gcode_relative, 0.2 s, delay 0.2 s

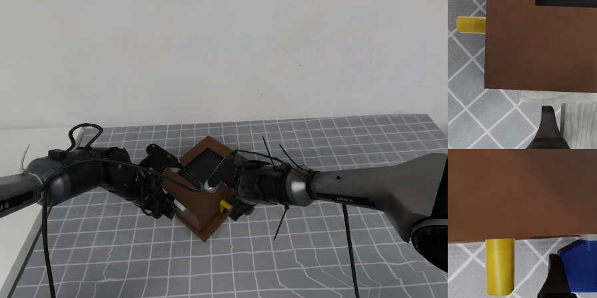R 334 -6 54, 42 0 -91, 71 -62 33, 39. L 291 190 96, 22 -18 -96, -65 -76 0, 39. Camera 11 38 597, 66 2 -75, 0 -100 -3

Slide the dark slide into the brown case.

T1 G91 G1 X0.0 Y0.0 Z0.0 A0.0 B0.0 C0.0 S0.0
T2 G91 G1 X0.1 Y-0.8 Z0.4 A0.0 B0.0 C0.0 S30.4
